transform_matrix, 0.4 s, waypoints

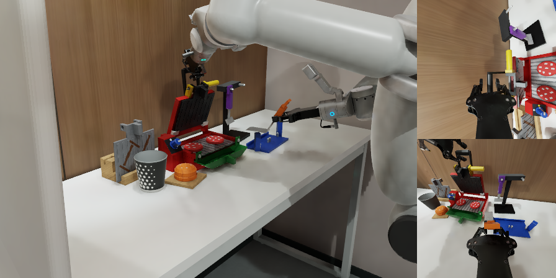R 471 -126 129, 93 24 -29, 25 -97 0, 16. L 685 35 277, 75 -50 -44, -50 1 -87, 38. Camera -152 909 467, 62 -71 -32, -75 -66 0
right matrix: 0.280 0.247 0.928 0.471 0.070 -0.969 0.237 -0.126 0.957 -0.001 -0.289 0.129; gripper: 0.016
left matrix: -0.434 -0.501 0.749 0.685 -0.867 0.006 -0.498 0.035 0.245 -0.866 -0.437 0.277; gripper: 0.038

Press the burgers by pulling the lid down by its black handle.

right matrix: 0.280 0.247 0.927 0.471 0.070 -0.969 0.237 -0.126 0.957 -0.002 -0.289 0.129; gripper: 0.000
left matrix: -0.433 -0.503 0.748 0.688 -0.866 0.004 -0.499 0.032 0.248 -0.864 -0.438 0.273
